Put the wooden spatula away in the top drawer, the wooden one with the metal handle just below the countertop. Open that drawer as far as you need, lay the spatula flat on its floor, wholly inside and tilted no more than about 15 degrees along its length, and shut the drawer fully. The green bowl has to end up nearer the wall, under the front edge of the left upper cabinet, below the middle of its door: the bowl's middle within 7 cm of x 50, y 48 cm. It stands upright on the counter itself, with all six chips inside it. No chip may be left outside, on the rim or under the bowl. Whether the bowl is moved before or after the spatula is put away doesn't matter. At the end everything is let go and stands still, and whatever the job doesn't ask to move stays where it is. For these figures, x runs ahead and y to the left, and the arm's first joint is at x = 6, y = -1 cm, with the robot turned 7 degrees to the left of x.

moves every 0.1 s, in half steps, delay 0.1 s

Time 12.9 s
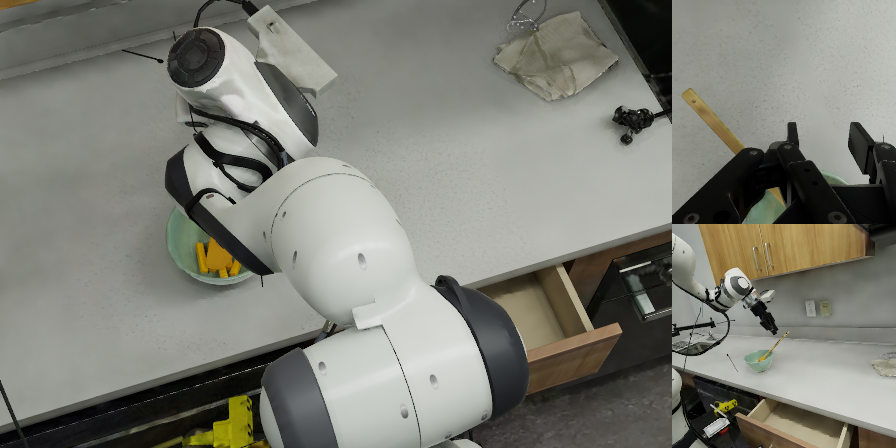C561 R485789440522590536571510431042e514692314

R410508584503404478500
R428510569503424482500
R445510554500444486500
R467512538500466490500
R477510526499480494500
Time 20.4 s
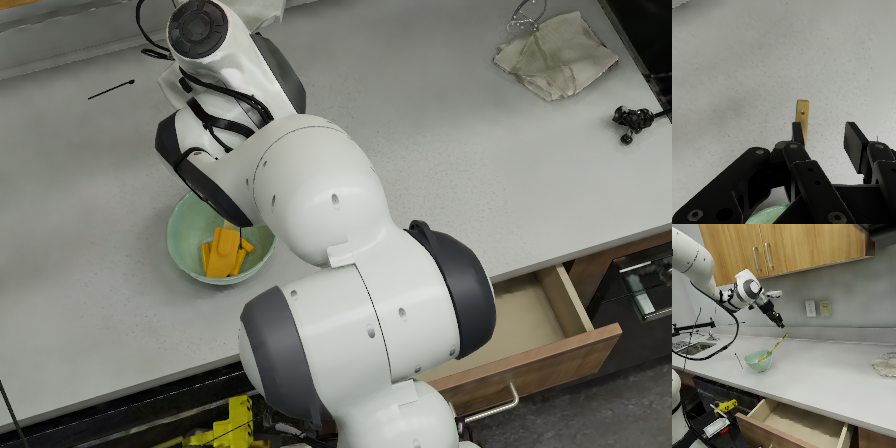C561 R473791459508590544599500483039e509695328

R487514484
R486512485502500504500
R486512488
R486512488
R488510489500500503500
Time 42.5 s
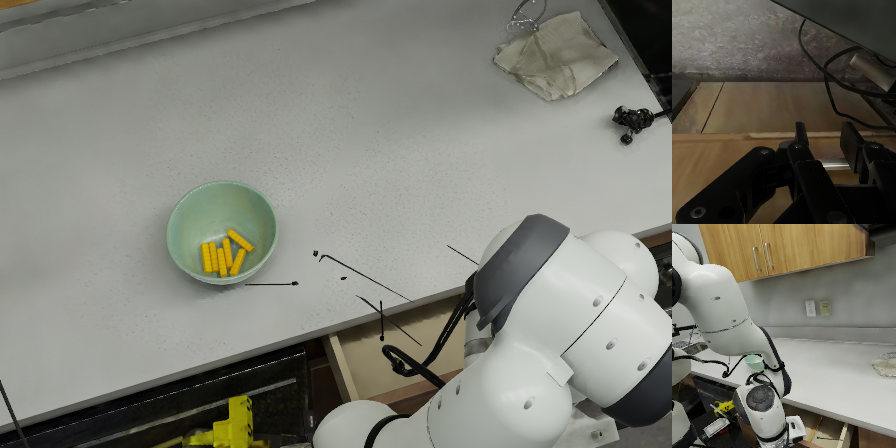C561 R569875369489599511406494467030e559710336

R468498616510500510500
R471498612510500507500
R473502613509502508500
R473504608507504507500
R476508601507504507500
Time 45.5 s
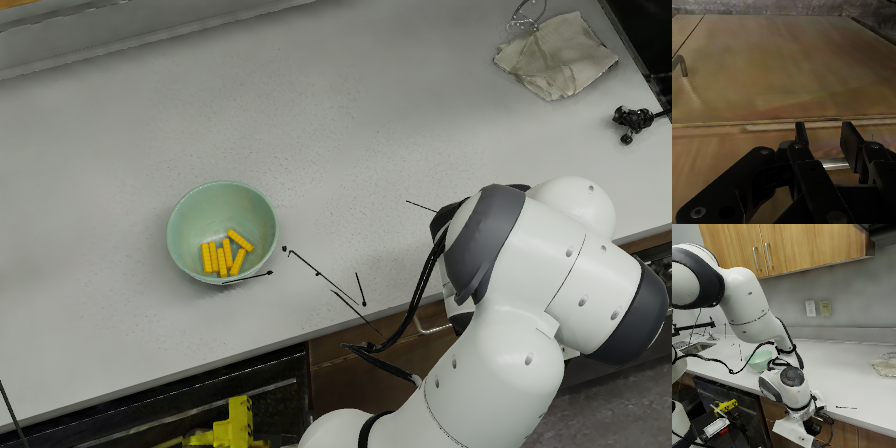C561 R557876404481596520407488466030e554714349

R500496507
R500496507
R500496507
R500496507
R500496507
R500496507
R504492498501502498500
R505486489502502494500
R510472468503504485500
R513456446503506478500
R506418431499506480500
R500386420495506487500
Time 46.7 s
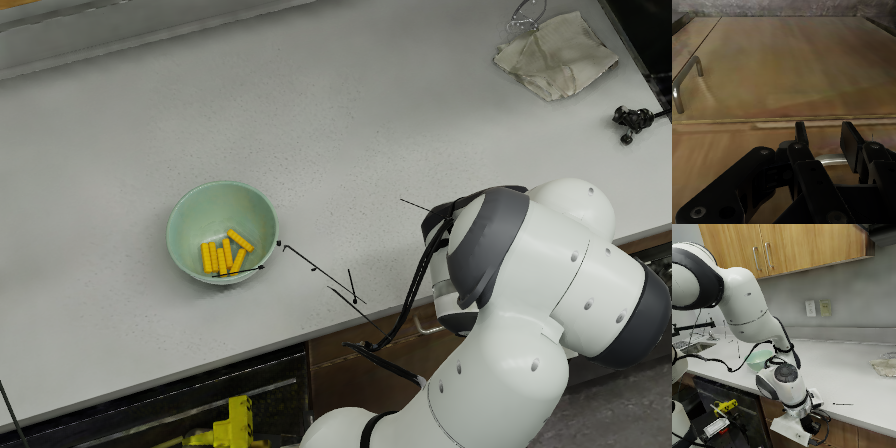C561 R559873404488597522405495469030e553713346

R493350419490506490500
R479322422486508495500
R465308424486508500500
R454308419484512501500
R439324423483516503500
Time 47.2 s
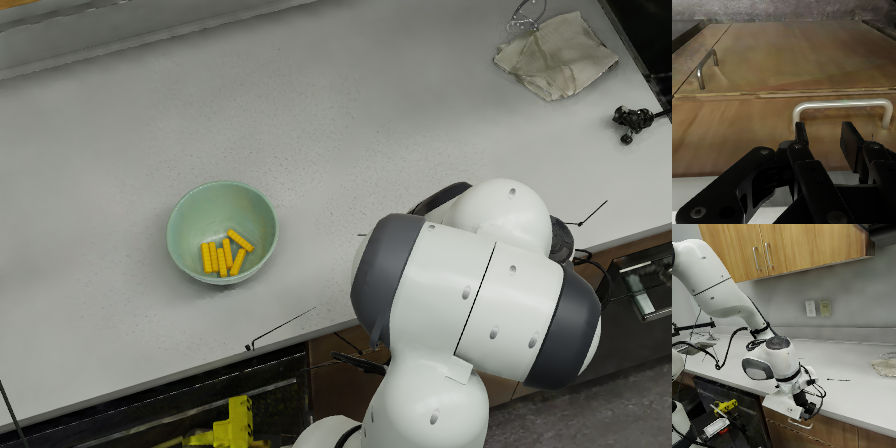C561 R557849403492598518404497472030e530698332

R429340431483518503500
R401366453482524509504
R379386472481530513500
R359412492481534516507
R351432511482536519500
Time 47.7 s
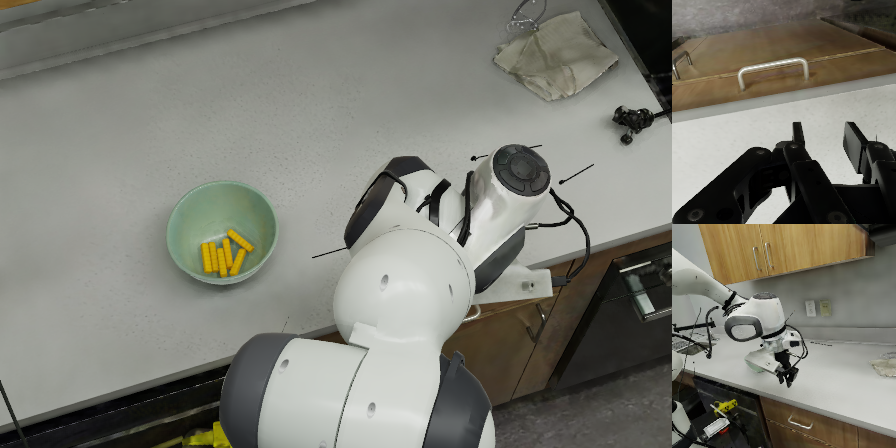C561 R539819403487599512402489485035e505692306

R346446522482536522507
R343456530481538523500
R343468530484534523506e501500506
R343480530484532523500e509498516
R353500519487522518500
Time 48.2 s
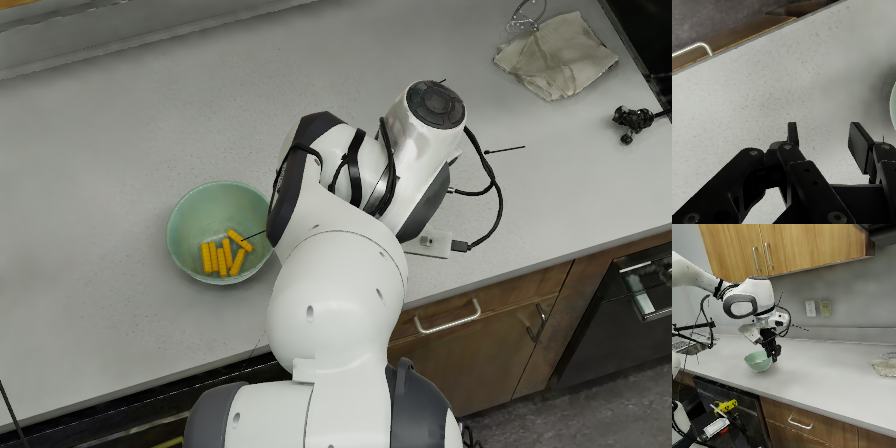C561 R508807413479598508403479508043e499693301

R366518511488514514500
R401528502490508510500
R435530499493506507500
R473528493494506505500
R499524492495504504500
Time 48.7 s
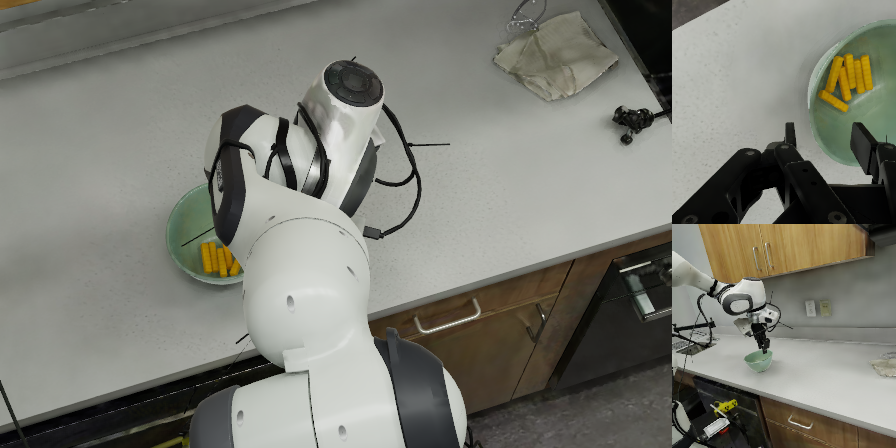C561 R483806417475597506404474514045e501693304

R510520490495504504500
R514520488495504504500
R516518487
R517518485
R517516485
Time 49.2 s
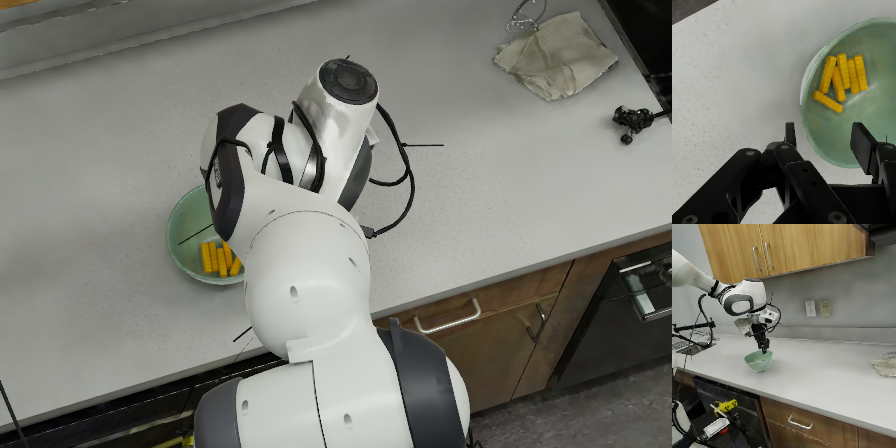C561 R482807418474596505405473515045e501693305

R513514485
R509510487
R504504491
R501500496
R500496497
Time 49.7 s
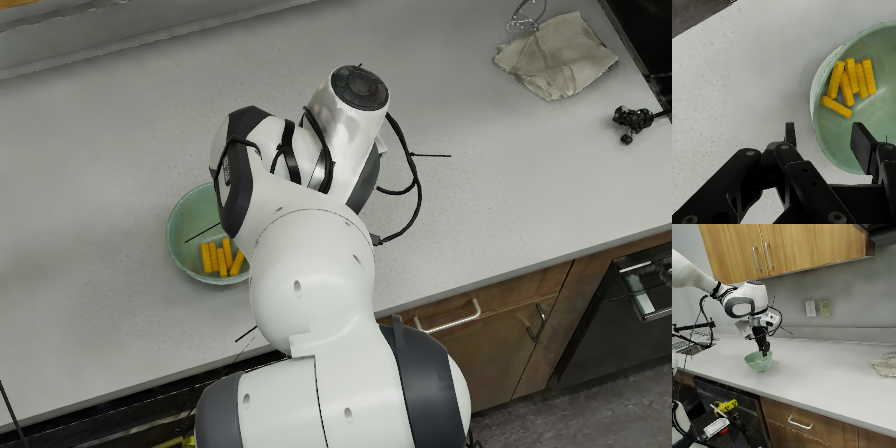C561 R484809416473596504406472518045e501693306

R500496497
R501496498
R501496498
R501496498
R502498497
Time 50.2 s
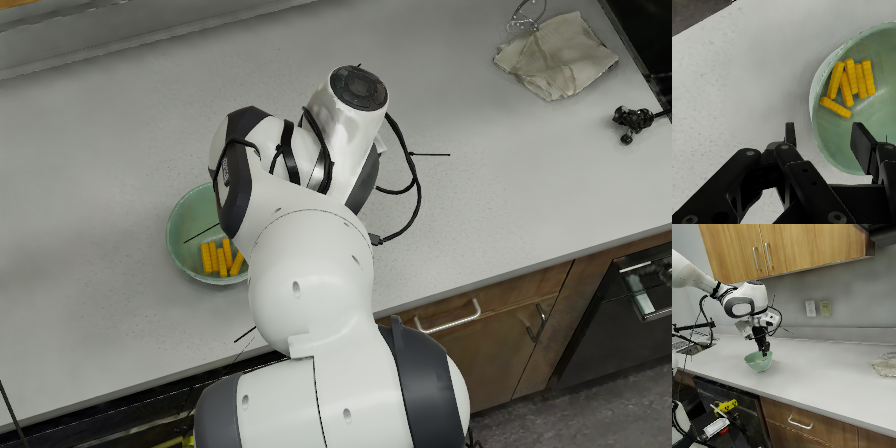C561 R484809416473596504405473517045e501693306

hold
hold
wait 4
R496508502
R493516503
R487538505
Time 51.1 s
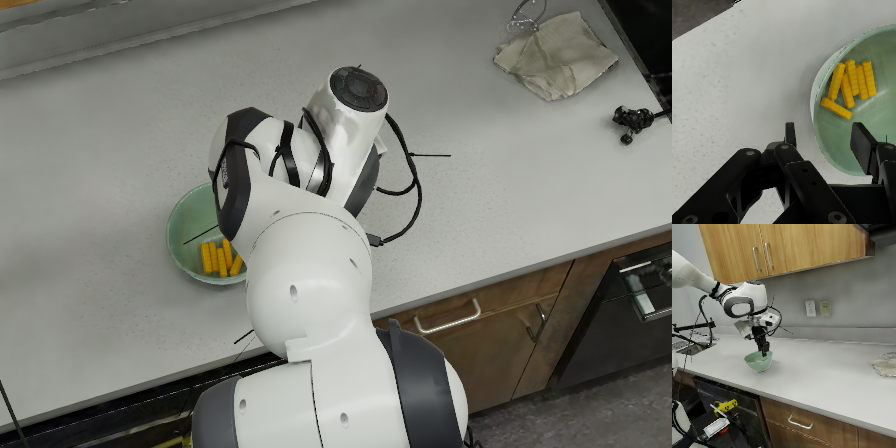C561 R484809415473596504405473517045e501693306

R480558508
R474576513
R471586517
R473578518
R477566518
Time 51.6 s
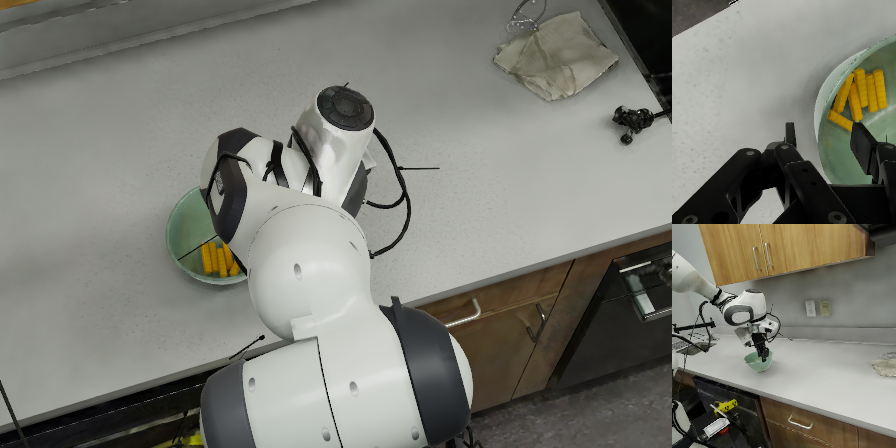C561 R481818415474597504405474515045e503693311

R480554518
R483548517
R487536515
R491524513
R495514514501502498460
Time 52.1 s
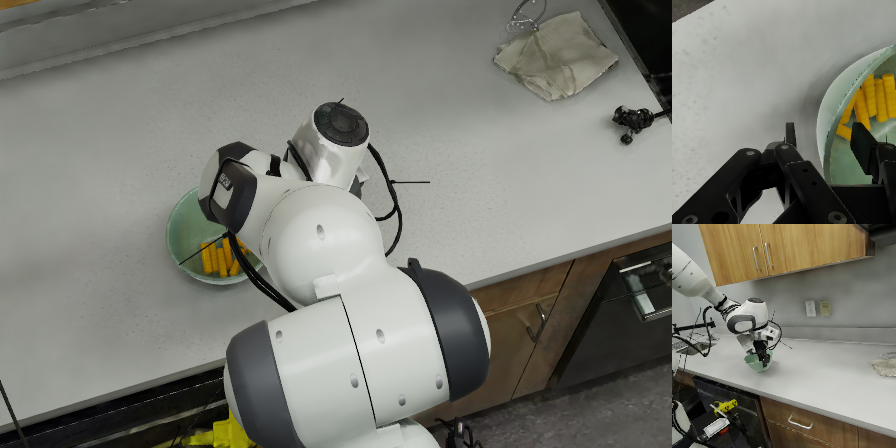C561 R478826416472596504405472516045e507693319

R496508512502502497460
R496506512502502497460
R496506512502502497468
R498504510501502498477
R498504510500502497486
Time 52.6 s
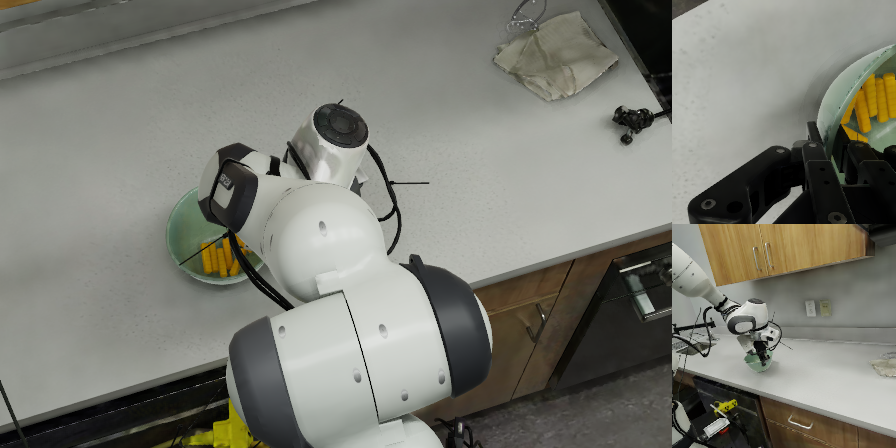C561 R478827416472596504405472516010e507693320

R497500508500502497493
R497496508501500498494
R498486506500500500494
R498474506
R498462506
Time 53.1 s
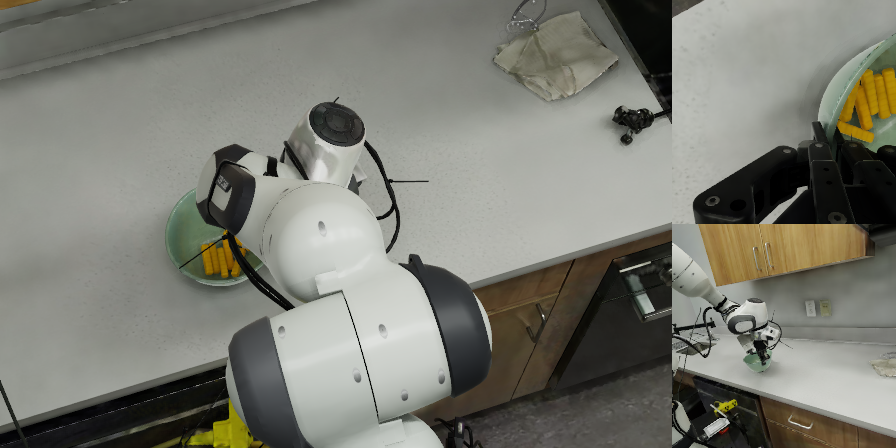C561 R478826416473596505405473516006e507693319

R499452504
R500456500
R501466498
R500476497
R500482497
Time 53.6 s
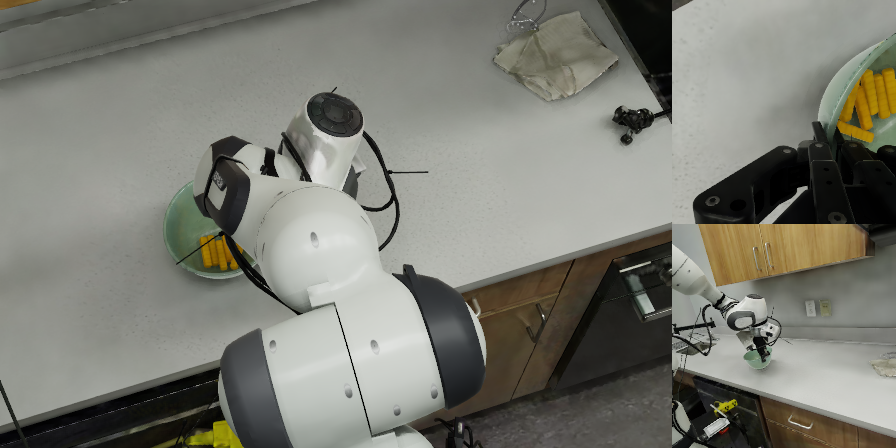C561 R478822418474596505405473516006e506693317

R500484497
R500484497
R498486499
R498488499
R496494499
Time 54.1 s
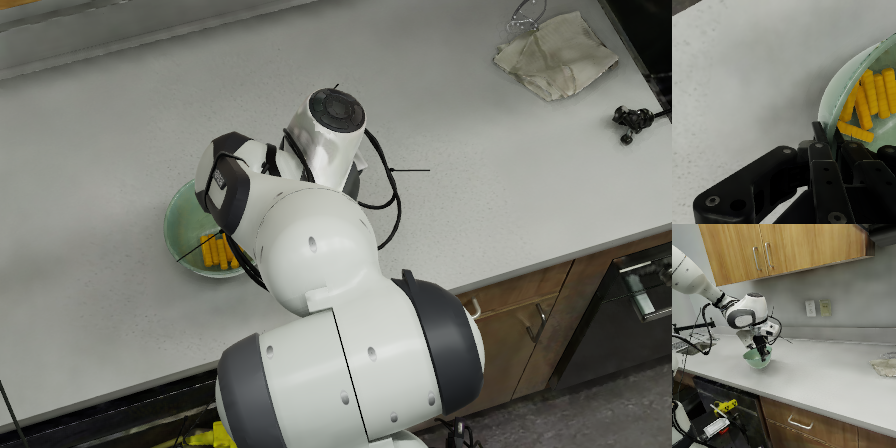C561 R478821417474596504405473516006e505693316

R496498499
R496500499
hold
hold
hold
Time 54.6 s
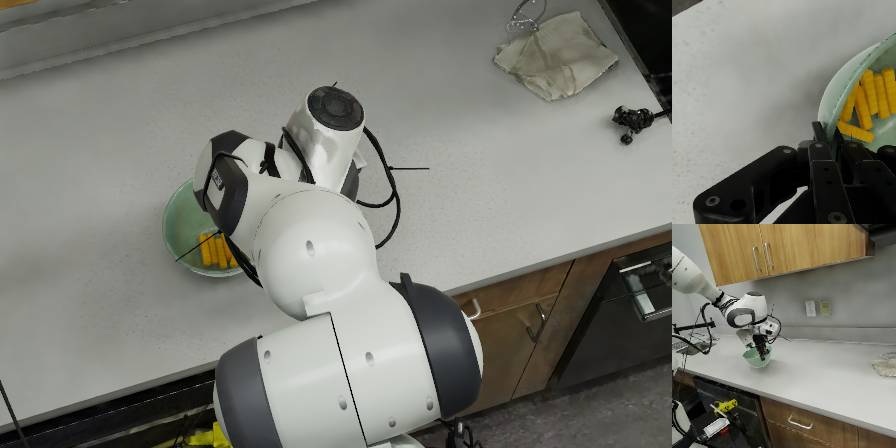C561 R478820417474596504405473516006e505693315

R487502505
R476502510
R451502525
R429504539
R437506539
R429510546
R426514551
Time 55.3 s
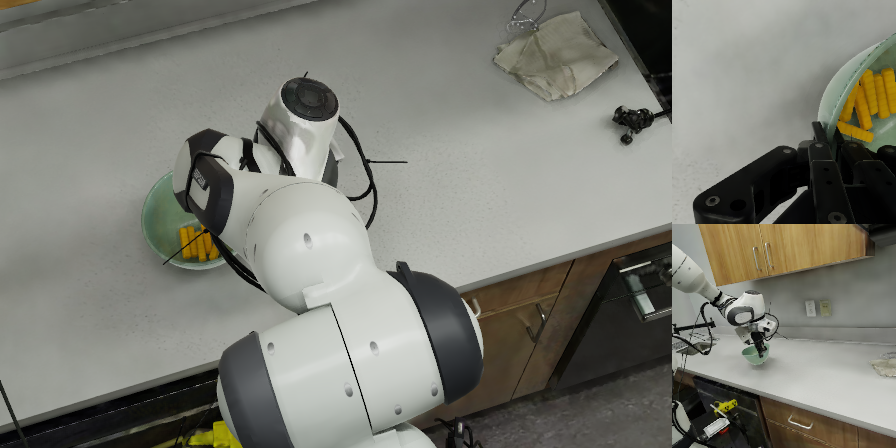C561 R470818420474596504405473517006e506693318

R432514548
R423514551
R417512557
R425510552
R416510554
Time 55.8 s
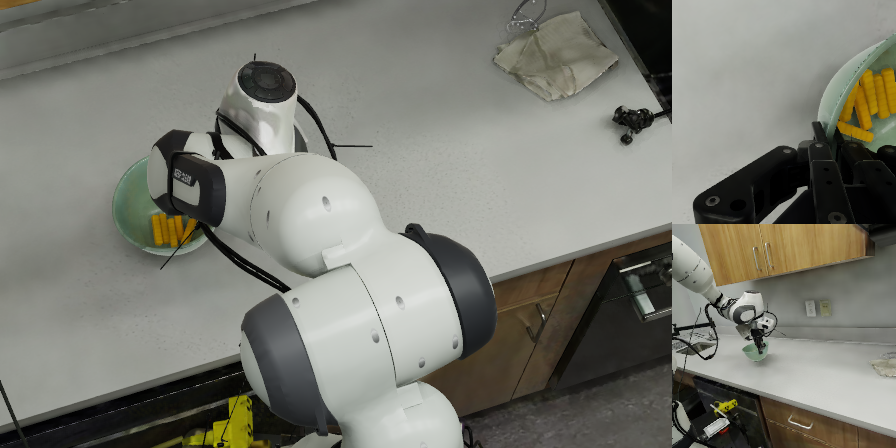C561 R458819426475597504405475517006e510695328

R416510554
R423510551
R430518549
R440526544
R448530539
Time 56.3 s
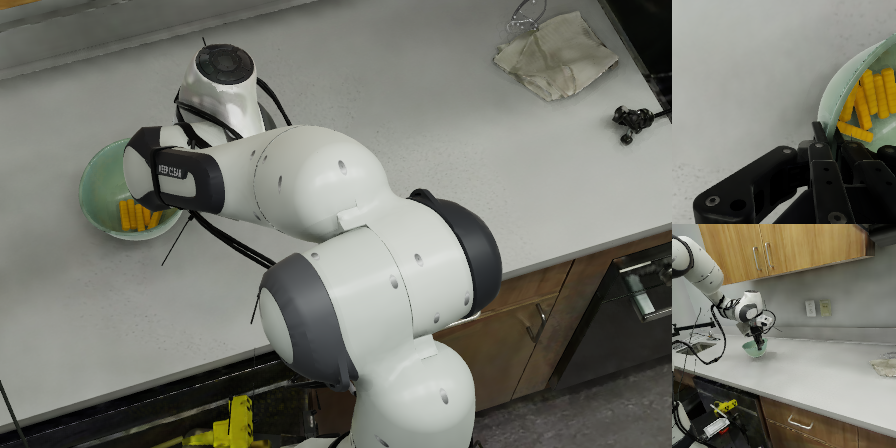C561 R446819432475597504405475517006e512698339

R453528536
R464522531
R473522525
R481524521
R485526519
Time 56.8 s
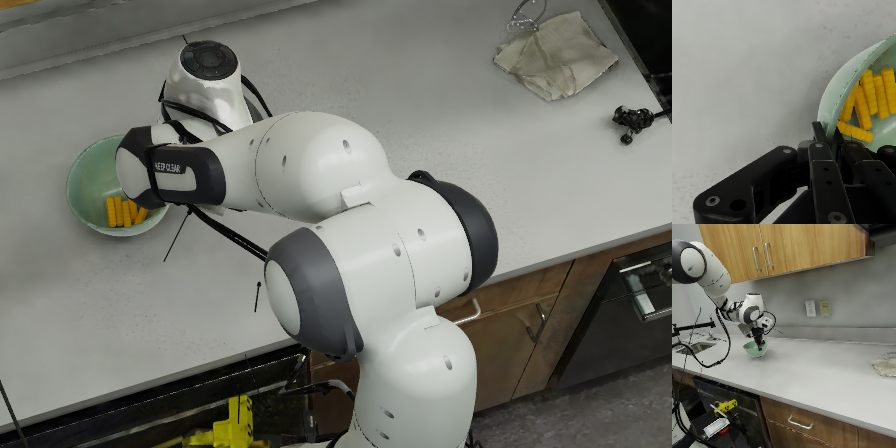C561 R440823435474597503405474518006e513702346

R486526517
R484526516
R484524516
R484520516
R484514516
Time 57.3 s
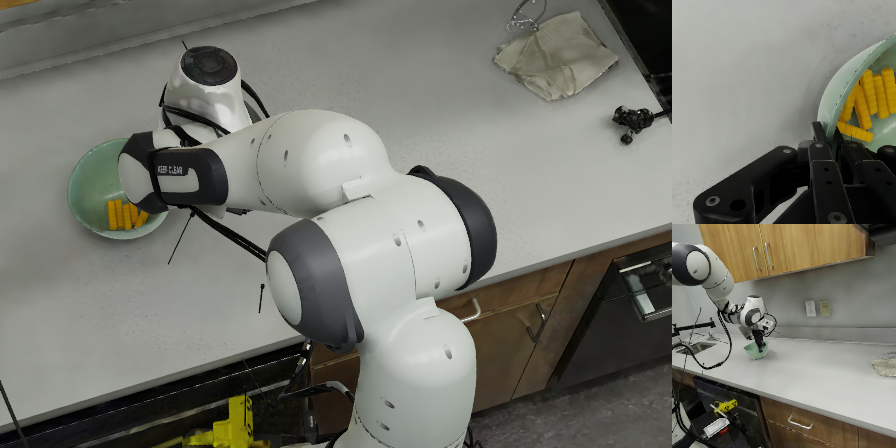C561 R440826436474597503405474518006e513703348

R487510515
R488510514
R488510514
R488510514
R489510509
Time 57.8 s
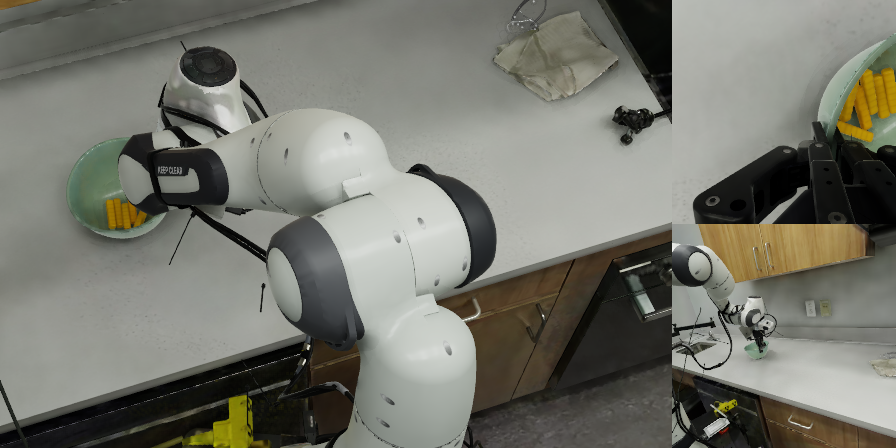C561 R439826437474596504405474517006e513704349

R492508504
R496508502
R498506499
R500506497
R501506496
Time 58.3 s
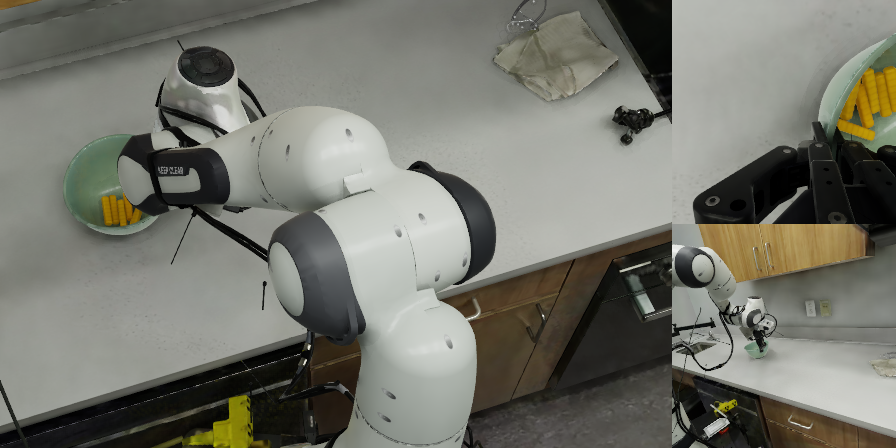C561 R438827438473596505405473517006e513705351

R501506496
R501506496
R501506496
R501506496
R501506496
R501506496
R501504496500500500539
R501504496500500500539
R501502496500500500536
R504494498500500500527
R510478500501500498519
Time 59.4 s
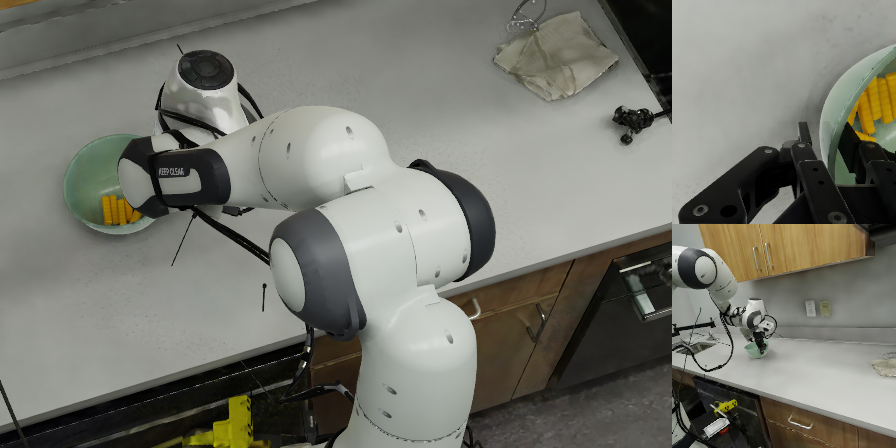C561 R438829437473596504405472517031e513705352

R512466501501500498510
R520440499
R527418497
R537400489
R543390484
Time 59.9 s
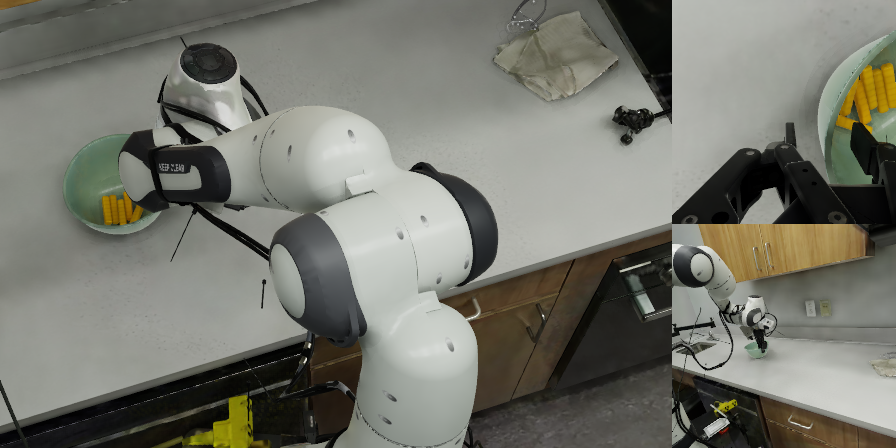C561 R439824439473596505406472518045e513704349

R554390479
R563394473
R548424473
R533452474
R514478473
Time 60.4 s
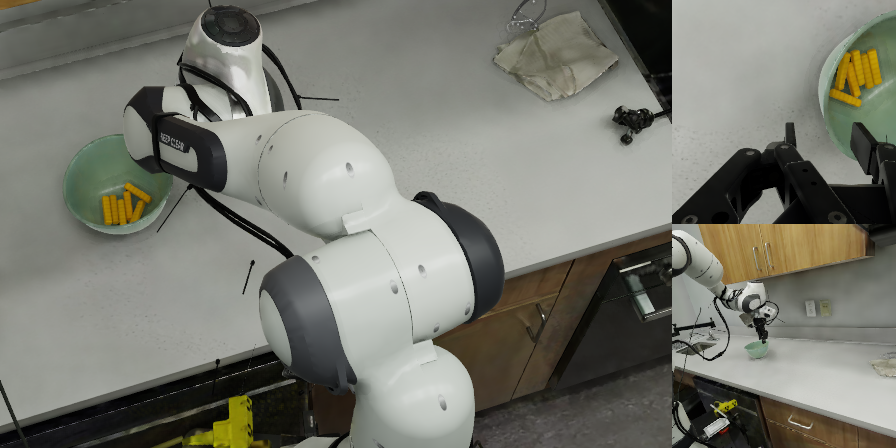C561 R448807439473596506406472518045e512697337

R505492475
R504494476
R505492479
R506490485
R505490489
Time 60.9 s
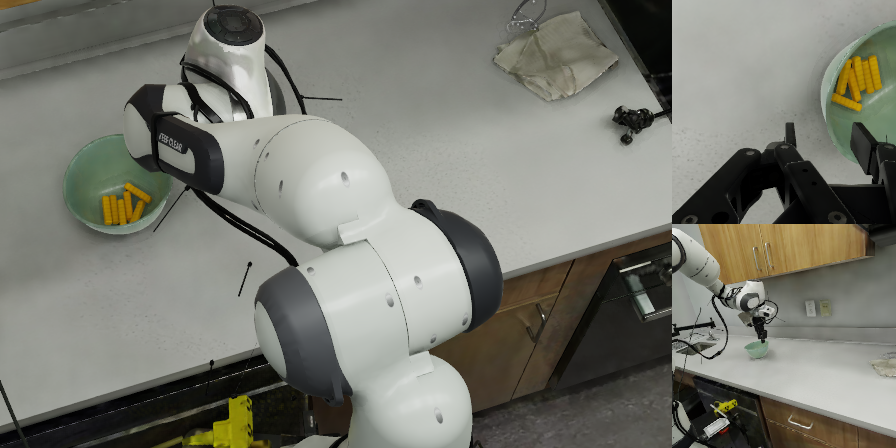C561 R448806437473596504405473517045e512696334

R503494492
R501498496
R500500500
hold
hold
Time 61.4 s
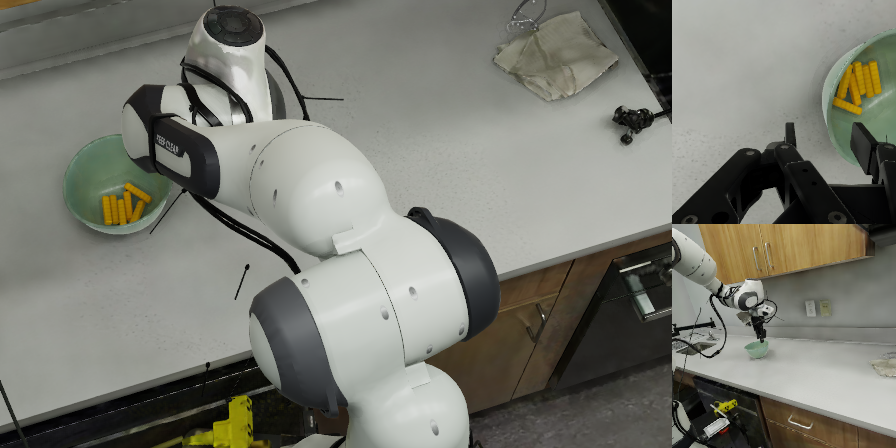C561 R449805435473596504405473516045e511696331

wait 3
R498502503
R498502503
hold
hold
R498502503
hold
hold
R498500503
R498498503
R498498503
R498498503
hold
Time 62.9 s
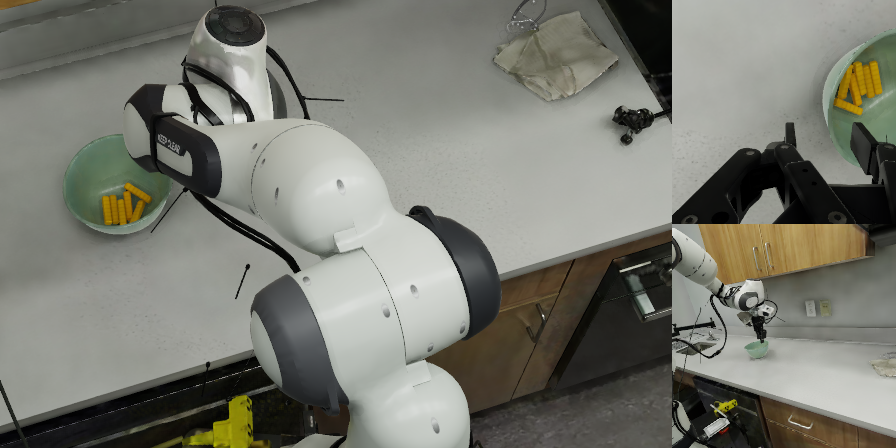C561 R449806435473596504405473517045e511696332

hold
hold
hold
hold
hold
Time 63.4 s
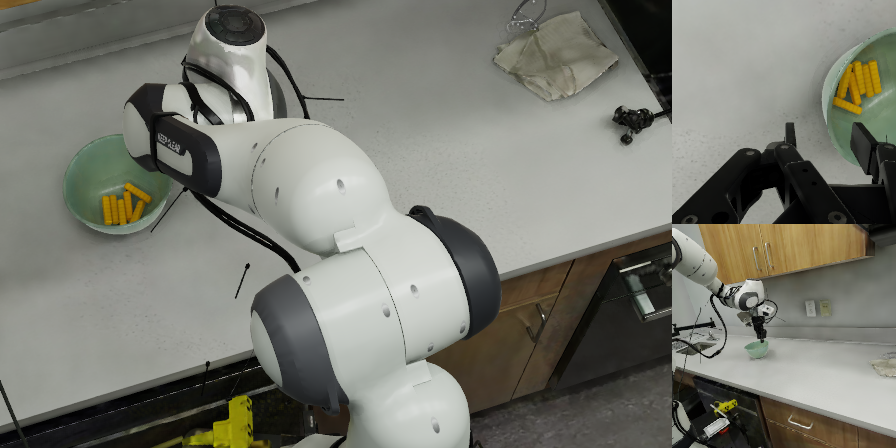C561 R449805436473596504405473517045e511696332

done
